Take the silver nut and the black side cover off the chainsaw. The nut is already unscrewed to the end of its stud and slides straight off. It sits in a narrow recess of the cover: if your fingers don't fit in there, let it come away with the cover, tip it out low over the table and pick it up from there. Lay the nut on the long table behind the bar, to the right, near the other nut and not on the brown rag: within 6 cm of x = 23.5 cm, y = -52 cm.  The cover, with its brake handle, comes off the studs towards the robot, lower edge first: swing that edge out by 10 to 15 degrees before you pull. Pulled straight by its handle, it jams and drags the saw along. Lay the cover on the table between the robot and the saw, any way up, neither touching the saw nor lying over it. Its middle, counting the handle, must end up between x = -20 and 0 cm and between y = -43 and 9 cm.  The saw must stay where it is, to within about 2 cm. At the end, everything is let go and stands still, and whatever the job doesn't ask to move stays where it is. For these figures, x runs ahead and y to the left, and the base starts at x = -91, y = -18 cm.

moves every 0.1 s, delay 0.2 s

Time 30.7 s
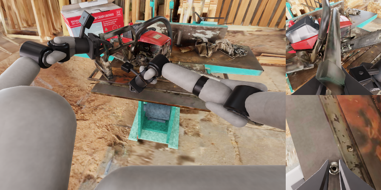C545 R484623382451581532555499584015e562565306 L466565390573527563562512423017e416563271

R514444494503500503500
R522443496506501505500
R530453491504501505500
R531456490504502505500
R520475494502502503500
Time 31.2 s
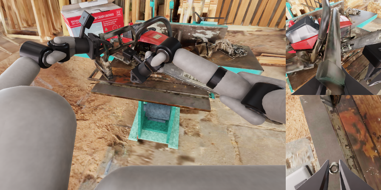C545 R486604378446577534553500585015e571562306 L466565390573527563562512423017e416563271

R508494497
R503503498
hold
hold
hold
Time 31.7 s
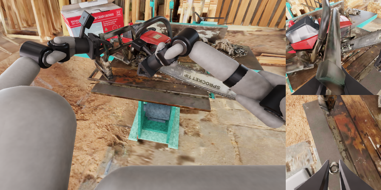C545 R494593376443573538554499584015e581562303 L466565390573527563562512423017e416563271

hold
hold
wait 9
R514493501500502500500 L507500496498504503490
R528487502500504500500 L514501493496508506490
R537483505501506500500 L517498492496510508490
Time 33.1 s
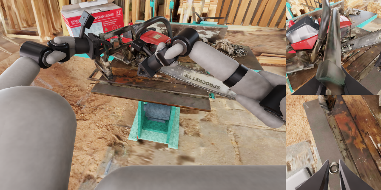C545 R495593375443574537555500584015e581561302 L467566389574528562561511422017e416562272

R524492502500504499500 L508493497499505506490
R522494500500503499500 L508494497499505506490
R527489500500504500500 L513499494497507507490
R536484503501505500500 L516498492496509507490
R524492502500503499500 L508495497499505505490
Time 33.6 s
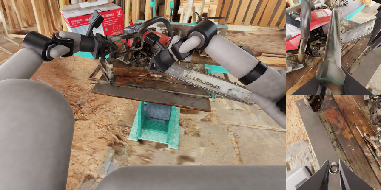C545 R508587376446573541560500580015e588560299 L474568385578539549549511414017e415557274

R522494500499503500500 L509495498499505505490
R527489500500504500500 L513499495497507507490
R534484502501505500500 L517498493496509508490
R523492501500504499500 L509494498499505505490
R523495500499504500500e514488492 L508496500499504505490
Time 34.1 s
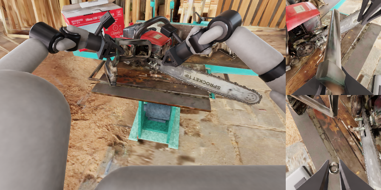C545 R522580378449573546566500575015e596558296 L481569381579551535535510407017e417552278

R528493499499504500500e518485488 L510503498498506508490
R539489504501506499500 L513504497497508509490
R523488504503504500500 L508497500499505505490
R521493502502503500500 L507497502499504506490
R527498500500504501500 L508504501498505509490
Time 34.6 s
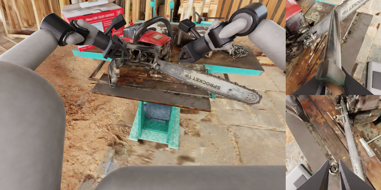C545 R538577379455574549573499568015e603553291 L486572379576561524523509403017e419549283

R537495503500506501500 L511506500498506510490
R522496501 L507500501499504506490
R520499499500502501500e510490489 L508499502499504506490
R527498500500503501500e513489486 L509505502499505509490
R538497502500505500500 L512508501498505511490
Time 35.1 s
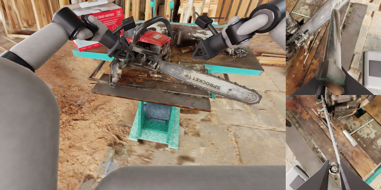C545 R551575380459574553578499562015e609550286 L491574378569571514513508401017e423546288

R523497502500503500500 L509502502499503507490
R523500501500504501500 L510501503500502507490
R529499501500505501500 L511508503500501511490
R538499502500506500500 L515513501499502512490
R523499501500503501500 L511505502499502507490
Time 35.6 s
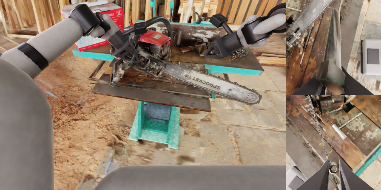C545 R565574380463574556582499557015e613547280 L495580378558581508505506400017e428543293

R524500501500503501500 L510503504500500507490
R529499501500504501500 L510509505501499511490
R539498503500506500500 L515513502500500512490
R523499502500503501500 L510507501499500507490
R520499501500503501500 L506504502499500504490
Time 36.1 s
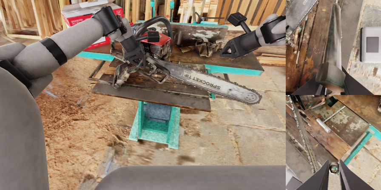C545 R580574381468574559587498549015e617544275 L501586378543590505501505400017e435541298

R521498501500503501500 L502506503500499504490
R524497502500504500500 L503507502500499505490
R519498502 L503506501499499504490
R515498502501501501500 L502505501500499503490
R515498502501502500500 L500505500499499503490
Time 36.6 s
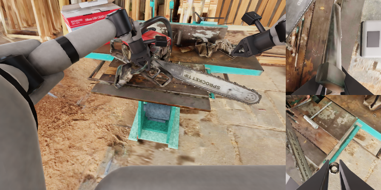C545 R591574382471574561590499544015e619541273 L505589378537593504500505400017e439540301

R510499501 L500505500499498502490
R504499501 L501505501500498503490
R502499501 L501508501499499504490
R502498501 L502509501499499504490
R502498501 L501509501500498504490
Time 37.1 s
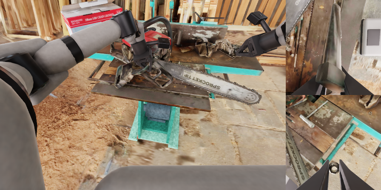C545 R595574382472574561591499542015e619540271 L507591379533594504500505400017e441540302

R502498501 L500508501500498503490
R502499501 L499505501
L497504501
L497504501
L497503501
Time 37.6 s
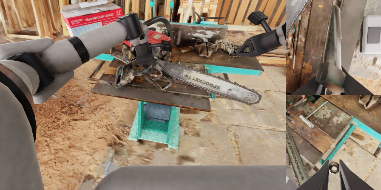C545 R595573382472574562591499542015e619540271 L508593379530595504500504400017e444540303

L497503501
L497503501
L497502501
L498501500
hold
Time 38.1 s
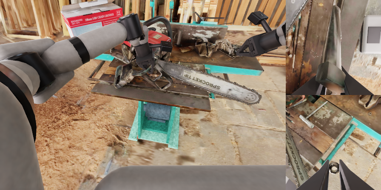C545 R595573382472574562591499542015e619540271 L508593379530595504501504400017e444540303

hold
hold
L500499500500500501538
L500499500500500501538
L501499500500501500531
L501498500500501500510
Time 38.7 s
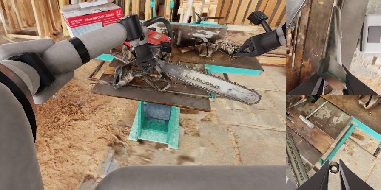C545 R596573382472574562591499542015e619540271 L507594379529596505501504400033e444540303

hold
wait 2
L494478499
L488457498
L482446496501498497500
L480448494501496494500
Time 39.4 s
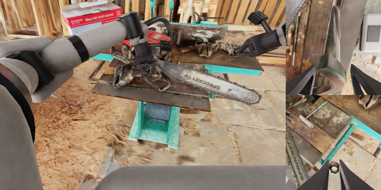C545 R596573382472574562591499542015e619540271 L506590378528596504501504400053e443538303

L478470486499492490500
L479485484500490487500
L480499483499489486500
L480504482498489485500
L482502484499490486500
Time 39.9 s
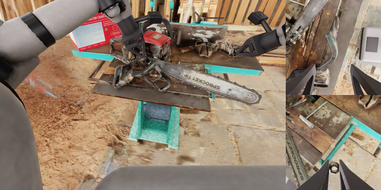C545 R596573382472574562591499542015e619540271 L500568375542590511509508401053e432531296

L484503486499492489500e478510477
L488505487499494492500e483507481
L492504492499496496500
L494502494500497496500
L495500494500497495500
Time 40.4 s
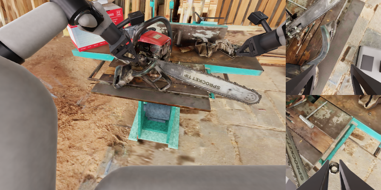C545 R596573382472574562591499542015e619540271 L492568368559579519525504403053e420539285

L493501493499496495500
L495501493499497495500
L495502493499497495500
L495502494500497495500
L497502495
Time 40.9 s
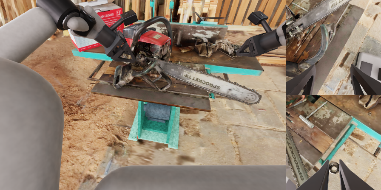C545 R596573382472574562591499542015e619540271 L490567365564574522530502405053e417542281

L499503497
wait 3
B504496502
B508493504
B512490505
B514488506
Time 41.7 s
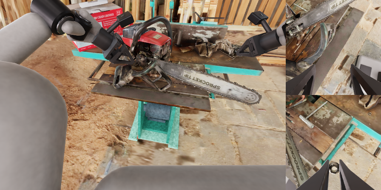C545 R596573383472574562591499542015e620540272 L489567364566571524533500406053e415543278

B514487506
B514487507
B514487507
B514487507
B514487506
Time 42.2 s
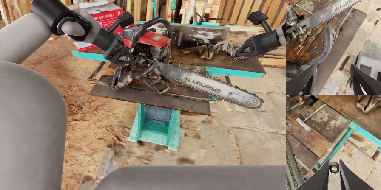C546 R597574380472574562591499542015e620541269 L490568362567571523533500405053e416544276

B514487506
B514487506
B514487506
B514487507
B514487507
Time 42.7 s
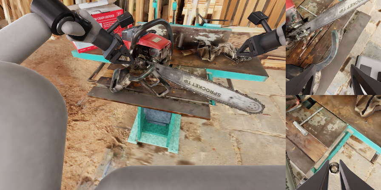C545 R595574383472574562590499543015e619540272 L488568364566571524533500406053e415543278

B514487506
B514487506
B514487506
B514487507
B514487507
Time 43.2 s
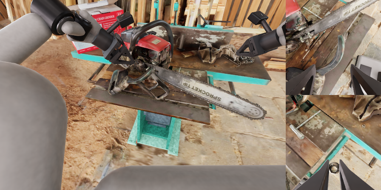C545 R597573381472574562591499542015e620539270 L490567364567571523532500405053e416543278

B514487507
B514487506
B514487506
B514487506
B514487506
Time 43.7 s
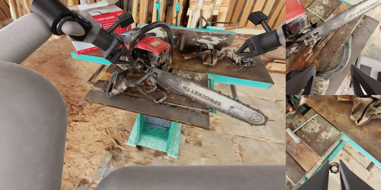C546 R594574383472574562591499542015e618540272 L487568365567571523533500406053e414543279

B514487507
B514487507
B514487507
B514487506
B514487506
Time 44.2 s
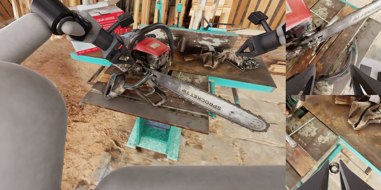C545 R598573384472574562591499542015e622539273 L491567366567571523533500406053e418543280

B514487506
B514487506
B514487507
B514487507
B514487507
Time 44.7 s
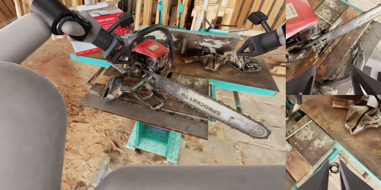C546 R594574379472574562591499542015e618541268 L487568361567571523533500406053e413544275

B514487506
B514487506
B514487506
B514487506
B514487506
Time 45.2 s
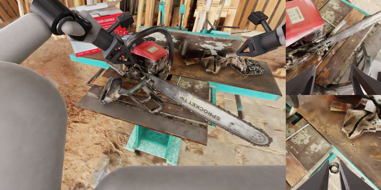C546 R596576380472574562591499542015e620542269 L490570362567571523533500406053e416545276

B514487507
B514487507
B514487507
B514487506
B514487506
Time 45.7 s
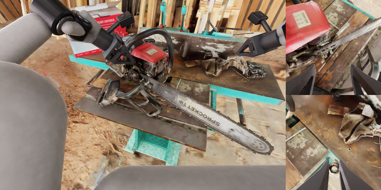C546 R602574383472574562591499542015e625540272 L495568365567571523532500405053e421543280

B514487506
B514487506
B514487507
B510490505
B506493503
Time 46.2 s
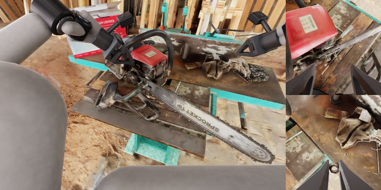C546 R596575379473574562591499541015e618542267 L489569363567571522531500405053e414545278

hold
hold
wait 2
R507511506498502500500
R514523512497504499500
R513527513496504500500
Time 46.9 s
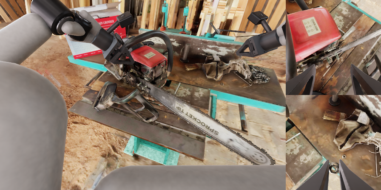C545 R595574381472574562591499542015e618540270 L488568363567571523532500405053e414543278

R508525513497503500500
R511521515498504499500
R510521514497504500500
R508524514498503500500
R507526514499502500500
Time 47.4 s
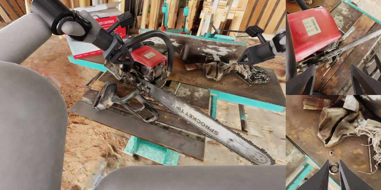C545 R605588386481578559594498533015e614545275 L488568363567571523532500405053e414543278

R505526512499501501500
R503529510
R501528509500500500500
R499527507
R496517505
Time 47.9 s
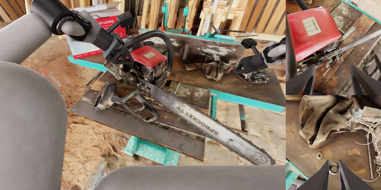C545 R612604392484580557596499529015e609551282 L488568363567571523532500405053e414543278

R497515504
R498515503
R497517502
R496514502
R496511502
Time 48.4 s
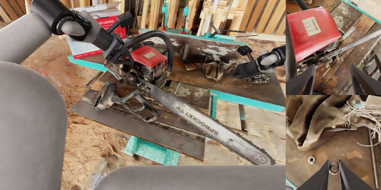C545 R613613394485580558596498528015e606555284 L488568363567571523532500405053e414543278

R496509501
R496509501
R497509501
R497509501
R496507501
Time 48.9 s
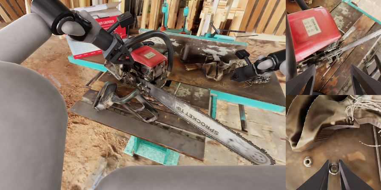C545 R613618395484580558596498528015e605557286 L488568363567571523532500405053e414543278

R495505501
R495502500
R496501500
R496501500
R496500501
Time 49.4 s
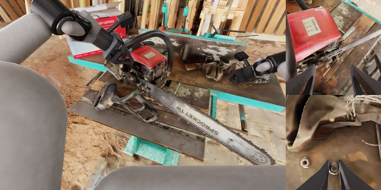C545 R613620395484580557596498528015e604558286 L488568363567571523532500405053e414543278

R496500501
R496500501
R498499501
hold
hold
hold
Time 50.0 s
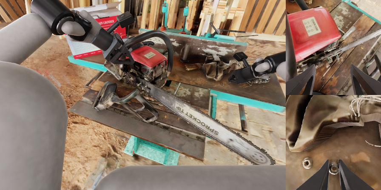C545 R612621395484580557596499529015e603558286 L488568363567571523532500405053e414543278

hold
R500501500
R500503500
R500504499
R500505499
R501506499
R501507499
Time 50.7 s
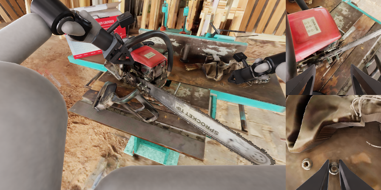C545 R612621395484580557596499529015e603558287 L488568363567571523532500405053e414543278

R500506499
R500505499
R500505499
R500506499
R500506498
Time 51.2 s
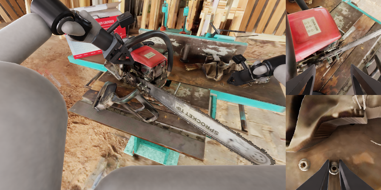C545 R613624395484580557596499529015e602559287 L488568363567571523532500405053e414543278

R500500500500500500500
R500500500
hold
hold
R500500499500500500523
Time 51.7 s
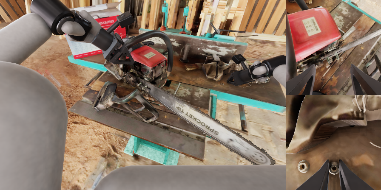C545 R613624396484580558596498530015e602559287 L488568363567571523532500405053e414543278

R500500499500500500523
R500501499500500500514
hold
hold
hold
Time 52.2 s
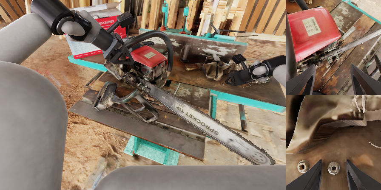C545 R613624396484580558596498530036e603559287 L488568363567571523532500405053e414543278

hold
R501479497
R501458495
R508444490
R517437487502502498500
R518441481501502498500
R516447478
R512470485
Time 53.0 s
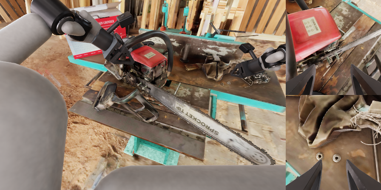C545 R611605391480579558595501531036e610552281 L488568363567571523532500405053e414543278

R509490494
R503500498
hold
R500497500
R500497500
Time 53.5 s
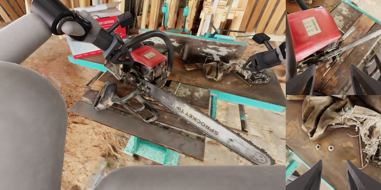C545 R616595386482580558595499530036e614545275 L488568363567571523532500405053e414543278

R500497501
R500497501
R500497501
R500498500
R500498500
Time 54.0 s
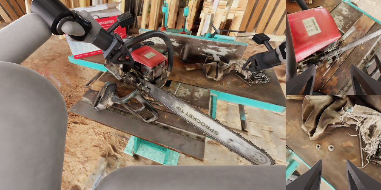C545 R616595386483580558595499530036e614546275 L488568363567571523532500405053e414543278

hold
hold
hold
hold
hold
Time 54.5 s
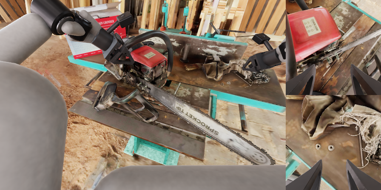C545 R616595386483580558595499530036e614546275 L488568363567571523532500405053e414543278

hold
hold
hold
hold
hold
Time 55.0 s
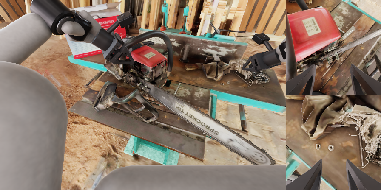C545 R616595386483580558595499530036e614546275 L488568363567571523532500405053e414543278

done
